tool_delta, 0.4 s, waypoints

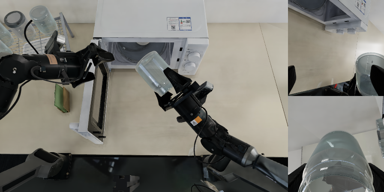R 42 503 255, -66 -26 71, -40 92 -3, 74. L -134 490 289, 65 66 38, 66 -73 14, 99. Camera 866, -2 93 38, 100 2 0

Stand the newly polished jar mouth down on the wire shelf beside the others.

R500500500500500500459 L454579533477475491500
